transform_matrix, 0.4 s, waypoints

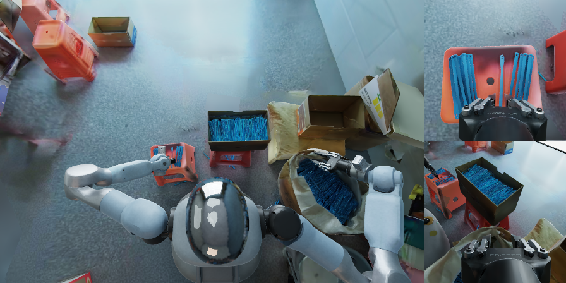R 272 -479 662, 47 48 -75, 76 -65 6, 42. L 342 279 338, 26 1 -97, 3 -100 0, 18. Camera 46 3 1677, 30 1 -95, -2 -100 -1
right matrix: 0.454 0.759 0.466 0.272 0.594 -0.648 0.477 -0.479 0.664 0.060 -0.745 0.662; gripper: 0.042
left matrix: 0.965 0.026 0.260 0.342 0.024 -1.000 0.008 0.279 0.260 -0.001 -0.966 0.338; gripper: 0.018

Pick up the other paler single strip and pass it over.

right matrix: 0.075 0.953 0.293 0.345 0.830 -0.223 0.511 -0.279 0.553 0.204 -0.808 0.651
left matrix: 0.966 0.026 0.258 0.342 0.024 -1.000 0.008 0.279 0.258 -0.002 -0.966 0.338; gripper: 0.020
